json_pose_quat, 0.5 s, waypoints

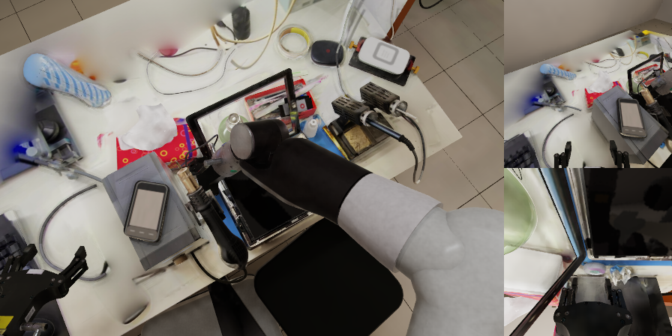R 490 -146 40, 3 53 -85, -100 -3 -6, 50. L 405 72 242, 66 -26 -71, -36 -93 0, 69. Camera 325 -200 756, 22 -11 -97, -32 -95 3
{"right": {"position": [0.490, -0.146, 0.040], "rotation": [0.212, -0.694, 0.664, 0.180], "gripper": 0.050}, "left": {"position": [0.405, 0.072, 0.242], "rotation": [0.072, 0.908, -0.170, 0.376], "gripper": 0.069}}

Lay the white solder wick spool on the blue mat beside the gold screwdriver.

{"right": {"position": [0.489, -0.144, 0.039], "rotation": [0.215, -0.692, 0.664, 0.185], "gripper": 0.051}, "left": {"rotation": [0.072, 0.909, -0.174, 0.372]}}
